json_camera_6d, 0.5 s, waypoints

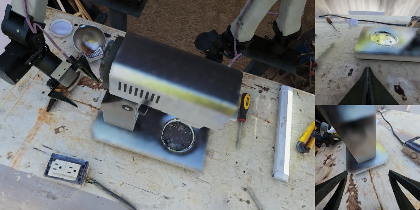R -207 -40 731, 71 61 35, -56 79 -26, 88. L 149 -10 845, -24 97 -6, -97 -24 -4, 0. Camera 761, 13 -41 -90
{"right": {"position": [-0.207, -0.040, 0.731], "rotation": [0.432, 0.009, -0.902, -0.556, 0.790, -0.259], "gripper": 0.088}, "left": {"position": [0.149, -0.010, 0.845], "rotation": [0.049, -0.045, -0.998, -0.969, -0.243, -0.037], "gripper": 0.000}}

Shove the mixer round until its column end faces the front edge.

{"right": {"position": [-0.180, -0.037, 0.707], "rotation": [0.363, -0.249, -0.898, -0.360, 0.851, -0.382], "gripper": 0.089}, "left": {"position": [0.149, -0.010, 0.845], "rotation": [0.051, -0.046, -0.998, -0.969, -0.242, -0.038], "gripper": 0.000}}
